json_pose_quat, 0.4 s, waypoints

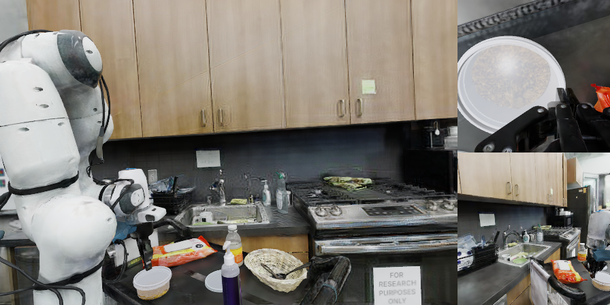R 289 185 60, 8 0 -100, 34 94 3, 5. Camera -174 -537 459, 81 59 -3, 59 -81 -7
{"arm": {"position": [0.289, 0.185, 0.060], "rotation": [0.040, 0.173, 0.984, 0.006], "gripper": 0.005}}

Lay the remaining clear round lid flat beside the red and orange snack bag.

{"arm": {"position": [0.289, 0.184, 0.062], "rotation": [0.042, 0.173, 0.984, 0.006], "gripper": 0.027}}
